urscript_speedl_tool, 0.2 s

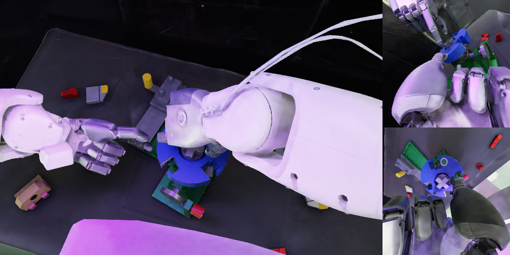R 5 552 213, 12 97 23, 89 0 -45, 57, tips -51 -60 202, -48 -126 203, -21 -75 99, -2 -79 92, 15 -87 82. L -92 605 222, 96 0 -27, 0 100 1, 44, tips -51 71 199, -48 124 200, -20 75 102, 0 77 96, 19 83 84. Camera 796, 0 92 40, 100 0 0

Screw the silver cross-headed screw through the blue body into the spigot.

speedl(in_tool([0.002, -0.002, -0.015, 0.00, 0.00, 0.00]), a=5) # right
rq_move(95) # right
set_thumb([0.000, 0.000, 0.000]) # right
set_index([0.000, 0.000, 0.000]) # right
set_middle([0.000, 0.000, 0.000]) # right
set_ring([0.000, 0.000, 0.000]) # right
set_little([0.000, 0.000, 0.000]) # right
speedl(in_tool([0.000, 0.000, 0.000, 0.00, 0.00, 0.00]), a=5) # left
rq_move(133) # left
set_thumb([0.000, 0.000, 0.000]) # left
set_index([0.000, 0.000, 0.000]) # left
set_middle([0.000, 0.000, 0.000]) # left
set_ring([0.000, 0.000, 0.000]) # left
set_little([0.000, 0.000, 0.000]) # left
